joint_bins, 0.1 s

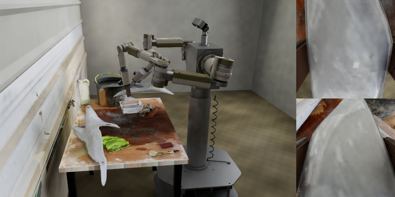R joints 0 94 -96 -121 -119 -52, 472 -100 256, 53 -40 -75, -60 -80 1, 70. L joints -11 91 -58 -107 98 -66, 516 62 251, -15 -4 -99, 10 -99 2, 67. Camera 565 1775 835, -10 -93 -34, -99 11 0

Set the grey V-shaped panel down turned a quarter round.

128 128 128 128 128 129 254 128 128 128 128 128 128 78
